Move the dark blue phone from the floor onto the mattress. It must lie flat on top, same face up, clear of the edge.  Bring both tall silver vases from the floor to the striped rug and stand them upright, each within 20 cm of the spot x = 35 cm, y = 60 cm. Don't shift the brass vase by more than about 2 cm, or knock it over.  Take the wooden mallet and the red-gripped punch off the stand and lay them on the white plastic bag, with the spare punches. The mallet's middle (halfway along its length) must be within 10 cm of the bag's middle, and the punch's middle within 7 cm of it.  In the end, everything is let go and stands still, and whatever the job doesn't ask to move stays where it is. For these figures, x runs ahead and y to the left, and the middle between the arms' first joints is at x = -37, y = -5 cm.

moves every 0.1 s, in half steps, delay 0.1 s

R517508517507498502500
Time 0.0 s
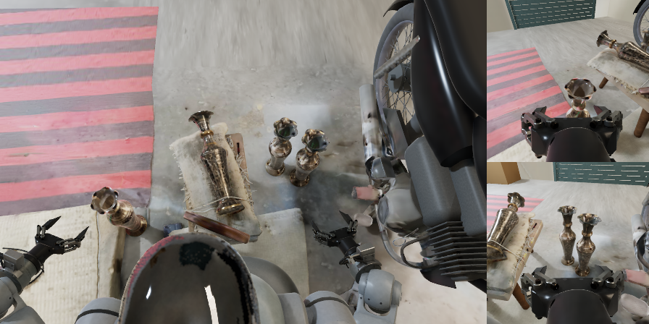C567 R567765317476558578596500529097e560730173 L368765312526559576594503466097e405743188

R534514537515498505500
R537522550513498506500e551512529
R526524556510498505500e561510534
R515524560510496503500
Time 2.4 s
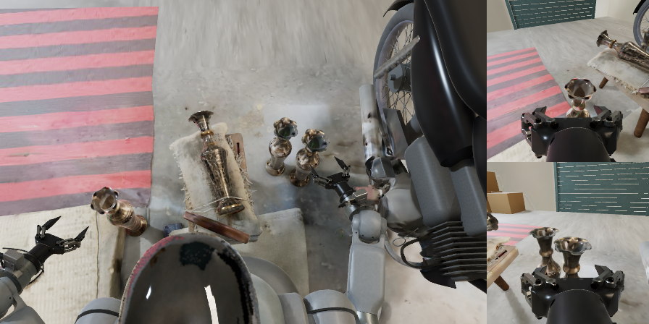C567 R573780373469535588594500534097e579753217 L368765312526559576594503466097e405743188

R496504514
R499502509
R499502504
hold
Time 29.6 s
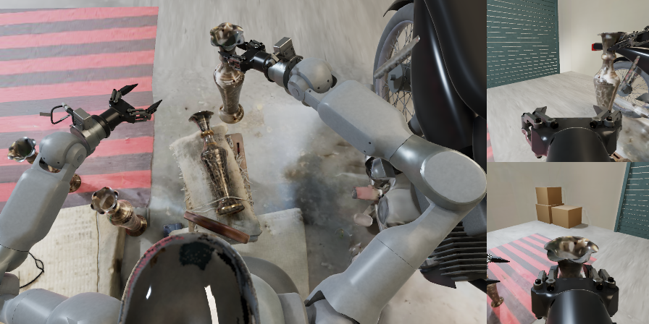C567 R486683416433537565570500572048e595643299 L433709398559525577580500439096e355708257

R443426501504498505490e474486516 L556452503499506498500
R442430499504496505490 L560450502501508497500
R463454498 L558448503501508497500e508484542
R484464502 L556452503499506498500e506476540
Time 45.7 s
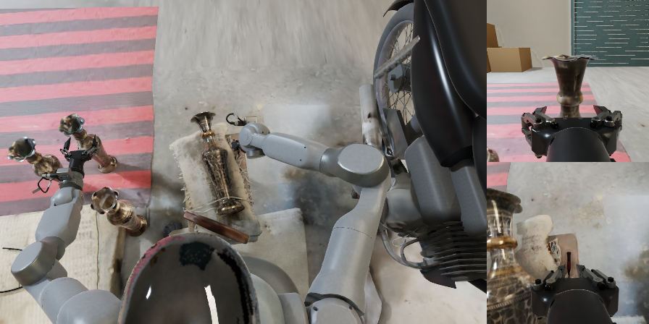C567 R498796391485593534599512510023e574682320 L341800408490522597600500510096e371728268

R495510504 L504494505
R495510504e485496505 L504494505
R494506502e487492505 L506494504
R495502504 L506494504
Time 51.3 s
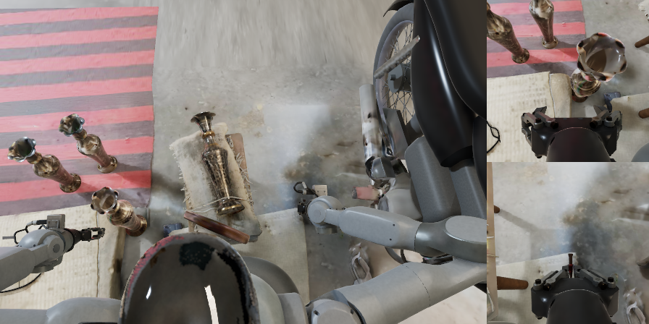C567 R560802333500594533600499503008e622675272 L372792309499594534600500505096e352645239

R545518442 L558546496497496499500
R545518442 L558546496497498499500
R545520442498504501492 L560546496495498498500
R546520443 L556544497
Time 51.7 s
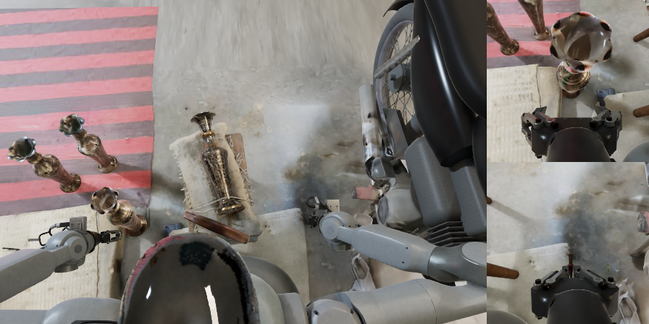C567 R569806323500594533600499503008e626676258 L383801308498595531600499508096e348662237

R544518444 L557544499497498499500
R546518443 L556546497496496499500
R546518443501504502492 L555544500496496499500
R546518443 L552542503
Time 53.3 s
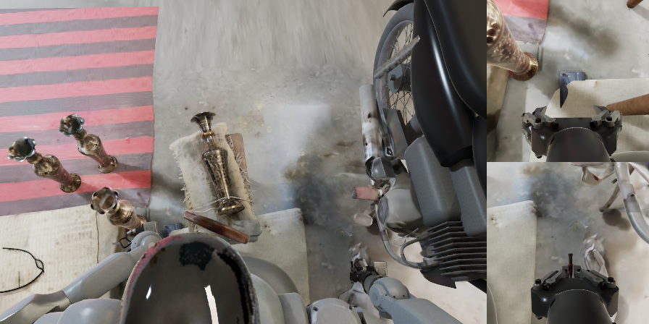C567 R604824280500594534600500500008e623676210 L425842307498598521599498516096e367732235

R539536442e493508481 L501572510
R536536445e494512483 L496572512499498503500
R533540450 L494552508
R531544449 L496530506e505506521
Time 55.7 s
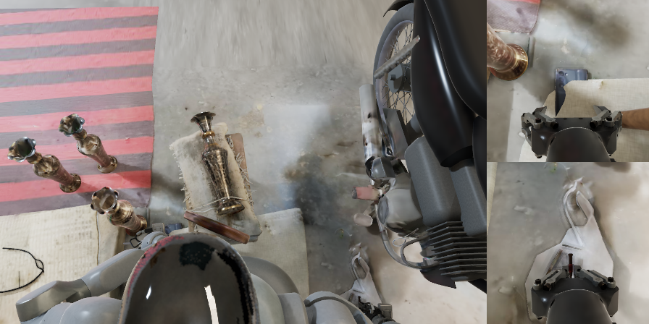C567 R620865252501594535600500498008e613707200 L426859310497598520599500517096e372737243

R499502504
R499500504
R499500504
R499500504
R499500504
R499500504
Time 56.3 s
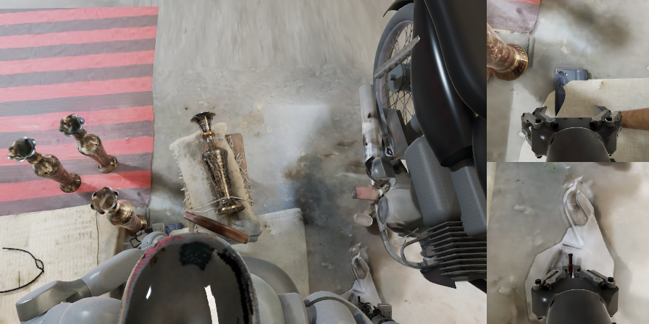C567 R620865252501594535600500498008e613708200 L427859310497598520599499517096e372737243

hold
hold
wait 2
R500500500500500500514 L500504500
R500500500500500500513 L501510502
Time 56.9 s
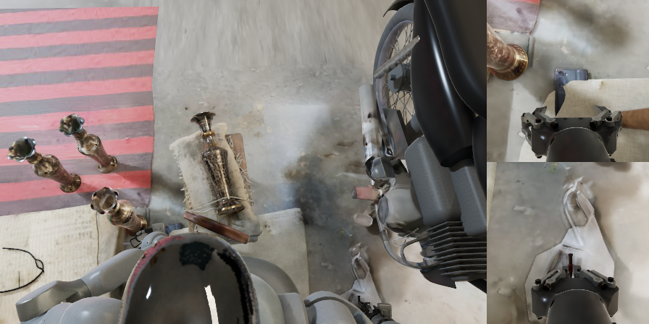C567 R620865253501594535600500498009e613708200 L427859310497598520599499517096e372737243

R500500500500500500511 L501512502
L501512504
L501512504
L499508503
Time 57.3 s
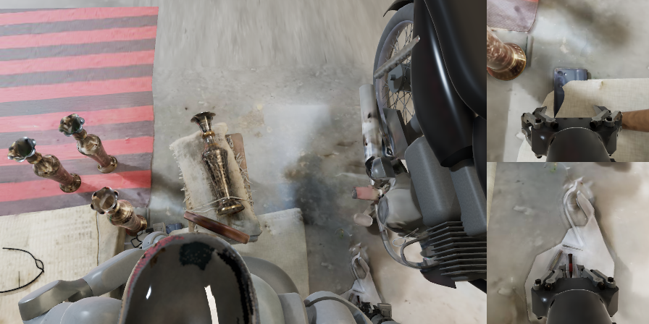C567 R620866253501594535600500498020e613708200 L427861311497598520599499517096e373738244

L500508500
L501510502500502500500
L501512504
L499512503
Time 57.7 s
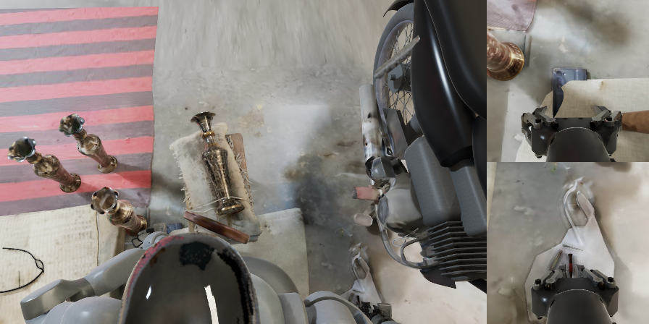C567 R620866253501594535600500498020e613708200 L427863311498598520599499517096e374739244

L501512502
L500508500
L499508503
L499510504
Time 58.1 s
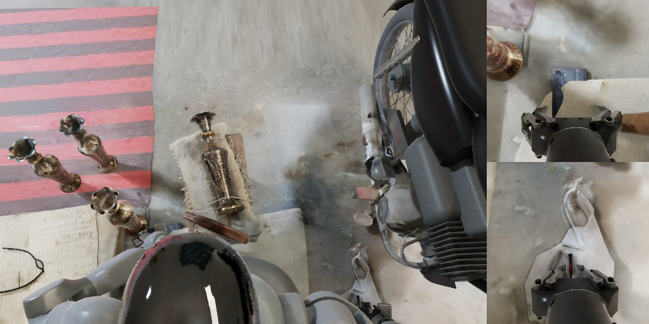C567 R620866253501594535600500498020e613708200 L427864311498598520599499516096e375740245

L501512504
L501512502
L499512503e502500512
L499508503e500498513
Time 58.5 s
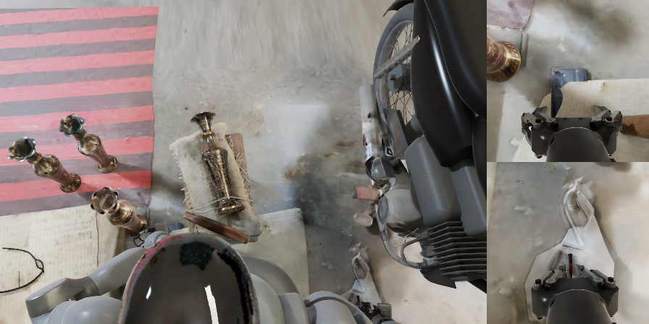C567 R620866253501594535600500498020e613708200 L428866312498598520599499516096e376741246

L498508501
L497512499
L498512501
L499510503
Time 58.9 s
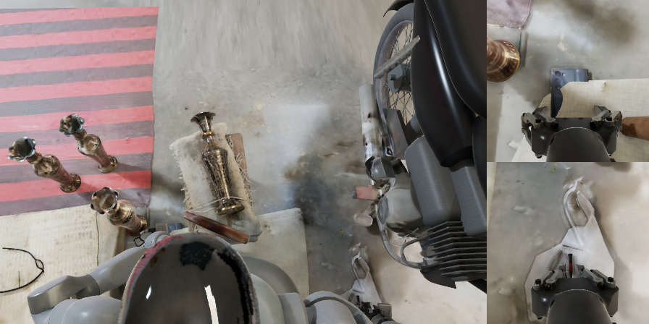C567 R620866253501594535600500498020e613708200 L428868312498598520599499516096e376741247

L499510503
L500510500
L500510500
L498510501
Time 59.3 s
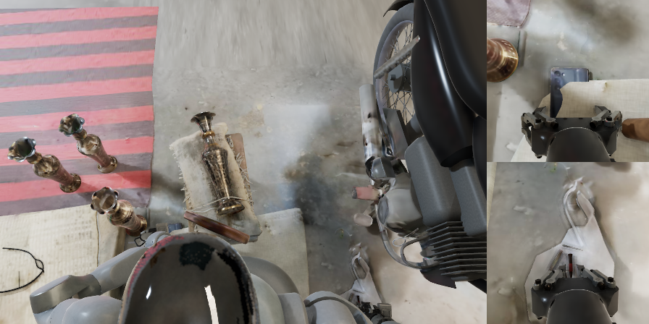C567 R620866253501594535600500498020e613708200 L427870312498598520599499516096e377741248

L498510501
L498510501
L499512498
L500500500
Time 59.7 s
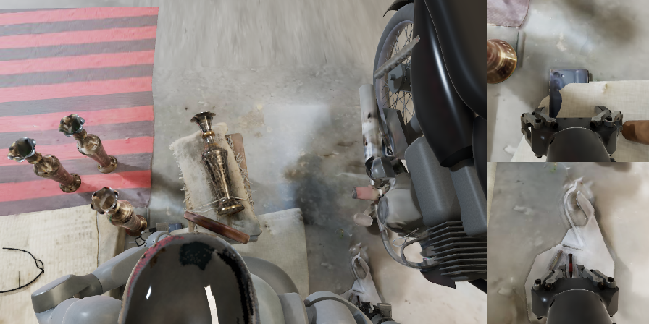C567 R620866253501594535600500498020e613708200 L428870313498598521599499516097e378742248

L500500500
hold
hold
L500496500
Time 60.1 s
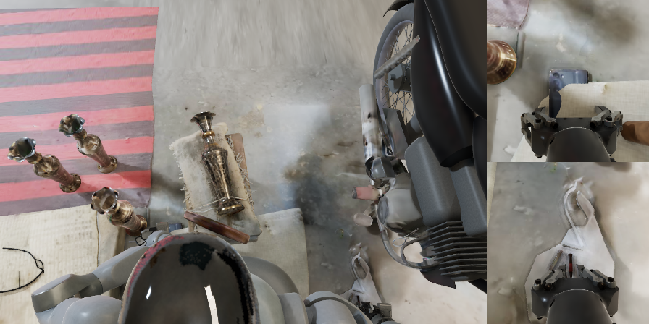C567 R620866253501594535600500498020e613708200 L428870314498598520599499516097e378742248

L500492500
L501488502
L498492501
hold
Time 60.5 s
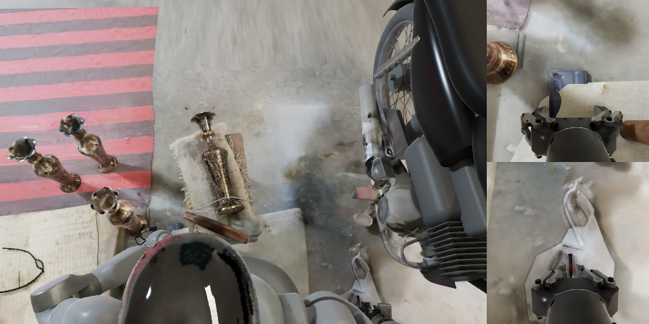C567 R620866253501594535600500498020e613708200 L428869314498598520599499516097e377741248

hold
hold
hold
R498472501 L499502498502500499460
R496446499 L499502498502500499460
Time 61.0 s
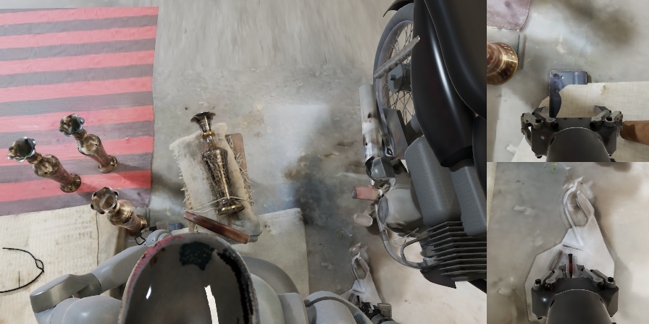C567 R620865252501594535600500498020e613706200 L428869314498598520599499516092e377741248

R489432510500498500540 L499502498500500500460
R481430524502498499540 L502500499500500500460
R466444542503496501529 L502500499500500500460
R454458550503494501510 L502500499500500500460
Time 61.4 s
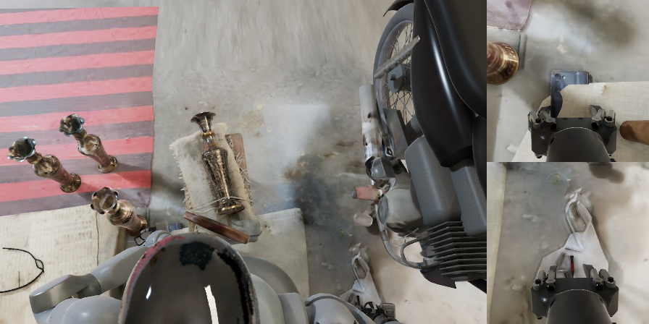C567 R617853253501594535600499497054e617695201 L427869314498598521599499516080e377741248

R450466556503494501500e506486504 L502476499
R448470550503494501500e503492501 L502452499
R449470552503492503500 L497436497501504497490
R446472545503490503500 L492432490501506497490
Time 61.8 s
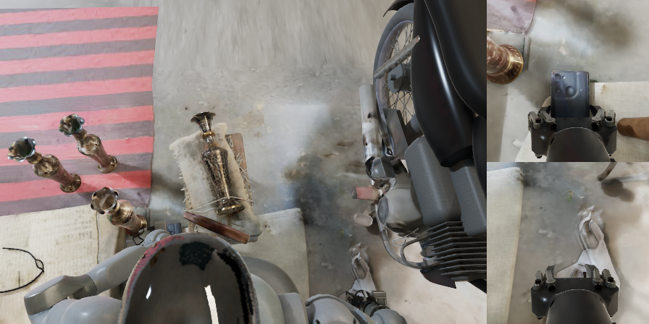C567 R608846263500593536600500501060e619692203 L427863313497598520599499516080e374738247

R448468546503490501500 L476442475500510500490
R445468543503490501500 L472450468500512500490
R446466545503488503500e505494507 L462458460500514500490
R445466543503488503500 L462462460499516498490
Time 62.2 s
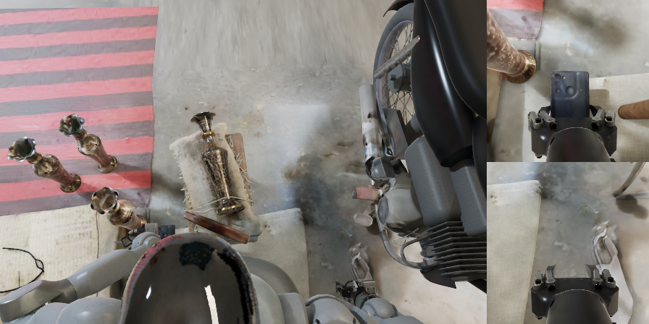C567 R598841272496593538600501508060e621690206 L421852308498598520600500510080e365728243

R445466543505488502500 L459464457499516498490
R445464541505486502500 L460464459500516500490
R446464538505486502500 L459466457500514500490
R446464538505486502500 L461466457500514500490
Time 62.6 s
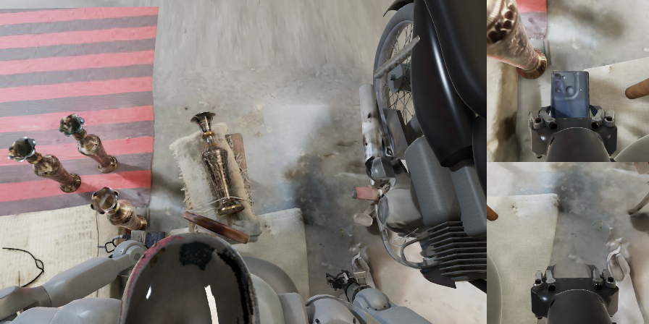C567 R588834280491591540599502517060e622689208 L411844299501598520600499499080e356715239

R444464535503484503500 L456466459498514501490
R444462535505484502500 L454466461497514499490
R444460535505484502500e504494511 L448468468500512500490
R443462531506482504500 L444472469500510500490
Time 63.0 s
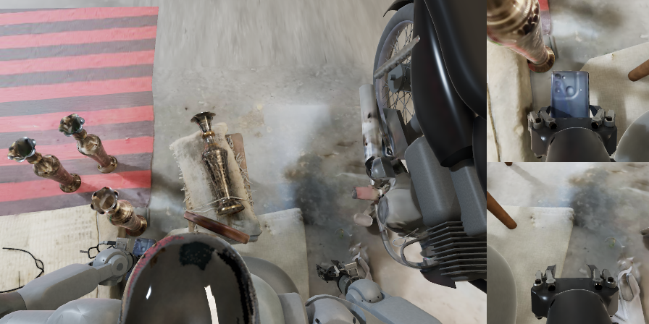C567 R577827287486590542596503527060e623688212 L401837292503598519599499489080e350700236

R443460535508482504500 L443474471500510500490
R444460533506482504500 L438476475500508500490
R444458533506482504500 L436480480500506500490
R444458533508480504500 L431482484
